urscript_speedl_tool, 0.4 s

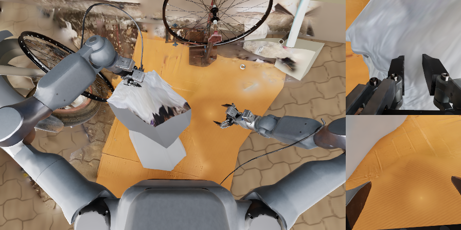R 222 1087 258, -61 70 37, 50 -3 87, 101. L -170 897 357, 32 95 -4, -33 8 -94, 21. Camera 1319, -2 97 22, 100 2 0

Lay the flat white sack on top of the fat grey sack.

speedl(in_tool([0.000, 0.000, 0.000, 0.00, 0.00, 0.00]), a=5) # right
rq_move(0) # right
speedl(in_tool([-0.023, -0.122, 0.031, -0.15, -0.09, 0.45]), a=5) # left
rq_move(255) # left
